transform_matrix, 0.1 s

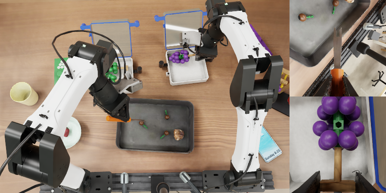R 457 -167 64, -4 22 -97, 100 -7 -6, 36. L 191 98 188, -43 -41 -80, -52 -62 59, 15. Camera 28 34 902, 30 0 -95, -2 -100 -1
right matrix: 0.078 0.996 -0.040 0.457 0.972 -0.067 0.223 -0.167 0.220 -0.056 -0.974 0.064; gripper: 0.036
left matrix: 0.740 -0.517 -0.430 0.191 -0.671 -0.616 -0.413 0.098 -0.051 0.594 -0.803 0.188; gripper: 0.015

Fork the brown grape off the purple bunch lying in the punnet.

right matrix: 0.080 0.996 -0.036 0.453 0.971 -0.069 0.230 -0.171 0.226 -0.053 -0.973 0.053; gripper: 0.034
left matrix: 0.740 -0.518 -0.430 0.192 -0.671 -0.616 -0.413 0.098 -0.051 0.594 -0.803 0.188; gripper: 0.000
